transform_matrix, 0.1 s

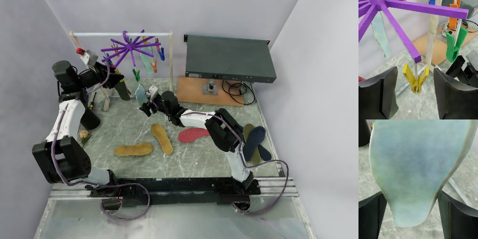R 409 169 156, 49 86 -14, 87 -48 11, 68. L 431 261 347, 67 -75 0, -75 -67 2, 49. Camera -123 6 856, 52 -3 -85, -2 -100 2
right matrix: -0.033 0.872 0.489 0.409 0.173 -0.477 0.862 0.169 0.984 0.113 -0.135 0.156; gripper: 0.068
left matrix: 0.013 -0.746 0.666 0.431 0.009 -0.666 -0.746 0.261 1.000 0.016 -0.002 0.347; gripper: 0.049

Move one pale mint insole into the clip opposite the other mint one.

right gripper: 0.028
left matrix: 0.014 -0.746 0.666 0.431 0.010 -0.666 -0.746 0.261 1.000 0.017 -0.002 0.347; gripper: 0.046
